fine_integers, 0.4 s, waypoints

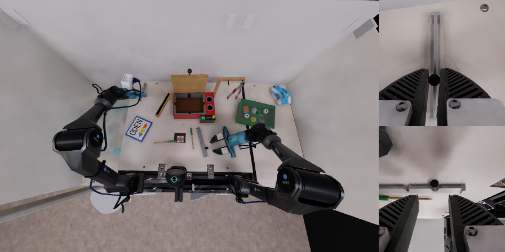R 187 -159 46, -17 68 -71, -97 -25 -1, 33. L 523 306 38, 57 -9 -82, -16 -99 0, 12. Camera 115 -16 691, 28 -1 -96, 2 -100 1
18724,-15924,4624,-20123,15511,8198,3315,52344,30580,3752,29405,-2360,9324,1180

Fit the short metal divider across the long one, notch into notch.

18071,-12742,1627,-20059,15436,8256,3364,52319,30596,3751,29405,-2360,9324,101
